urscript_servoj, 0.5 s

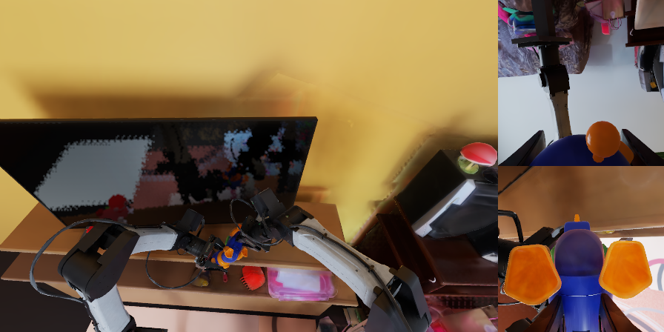R joints 40 92 76 -44 -22 61, 259 -5 178, 10 59 -80, -22 -77 -59, 25. L joints -23 104 46 -10 76 -107, 218 40 100, -30 -93 -22, 94 -32 8, 51. Camera -57 -34 836, 70 3 -71, 6 -100 2
servoj([0.7061, 1.6095, 1.3202, -0.7663, -0.3902, 1.0693]) # right
rq_move(190) # right
servoj([-0.3984, 1.8203, 0.7998, -0.1764, 1.3341, -1.8742]) # left
rq_move(122) # left

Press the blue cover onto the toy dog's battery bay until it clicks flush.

servoj([0.7053, 1.6084, 1.2970, -0.7485, -0.3909, 1.0736]) # right
rq_move(199) # right
servoj([-0.4024, 1.8299, 0.8194, -0.2210, 1.3409, -1.8269]) # left
rq_move(219) # left
